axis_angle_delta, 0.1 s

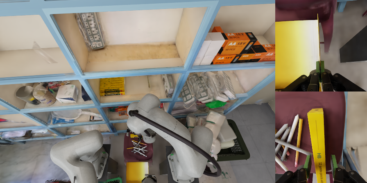R 215 -20 -368, 1 -11 -99, 100 -1 1, 45. L -117 -94 -468, 59 3 -80, 3 -100 -1, 3. Camera -128 -15 984, 53 3 -85, 3 -100 -1

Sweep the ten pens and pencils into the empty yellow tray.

right position: -0.1 -0.2 0.2; rotation: 0.11 0.83 0.54 0.3; gripper: 4.6
left position: 0.0 0.0 0.0; rotation: -0.16 -0.53 -0.84 0.1; gripper: 0.0
